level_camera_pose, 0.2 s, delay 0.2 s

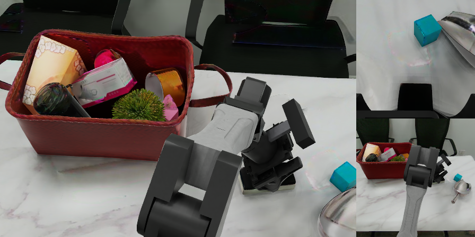R 186 788 501, 64 76 7, 13 -2 -99, 49. Camera 805, 0 77 64, 100 0 0
R546697375564576507513498401049

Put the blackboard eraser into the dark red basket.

R545675373563577513523497403006
